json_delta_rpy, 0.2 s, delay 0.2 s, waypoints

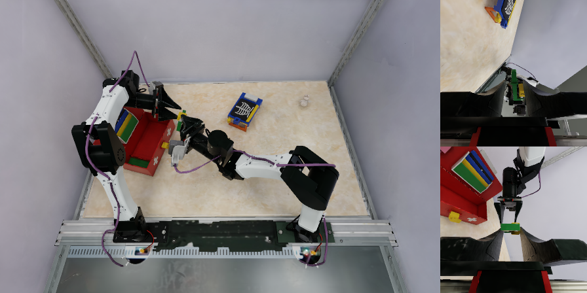R 330 134 248, 56 82 9, 31 -31 90, 38. L 400 163 220, 10 -93 -36, 27 -32 91, 41. Camera -107 -19 862, 48 3 -88, 0 -100 -3

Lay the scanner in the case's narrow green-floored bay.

{"right": {"position": {"x": 9.4, "y": -11.6, "z": -4.1}, "rotation": {"roll": -0.6, "pitch": 0.1, "yaw": -4.5}, "grip": 0.00}, "left": {"position": {"x": -2.8, "y": 3.8, "z": 2.9}, "rotation": {"roll": -1.1, "pitch": 1.2, "yaw": -0.2}, "grip": 0.48}}
